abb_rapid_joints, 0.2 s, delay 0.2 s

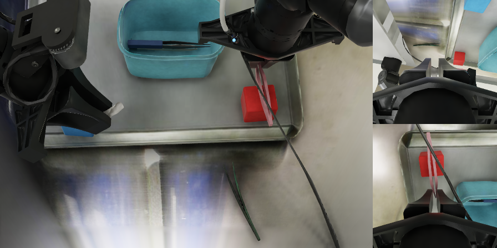R joints 30 111 -86 -3 62 31, 361 -114 71, 14 5 -99, -1 100 5, 6. L joints -16 95 -64 -47 67 89, 253 76 143, -14 -66 -74, 98 0 -18, 11. Camera -4 2 713, 39 -3 -92, -3 -100 3
T_ROB_R: MoveAbsJ [30.4,111.0,-86.2,-2.8,62.2,30.8], vmax, fine, tool0;
T_ROB_R: g_MoveTo 6.3;
T_ROB_L: MoveAbsJ [-16.2,95.5,-63.8,-47.0,67.1,88.9], vmax, fine, tool0;
T_ROB_L: g_MoveTo 11.1;

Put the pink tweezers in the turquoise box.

T_ROB_R: MoveAbsJ [28.3,103.5,-80.4,14.3,56.1,22.4], vmax, fine, tool0;
T_ROB_R: g_MoveTo 0.0;
T_ROB_L: g_MoveTo 4.4;
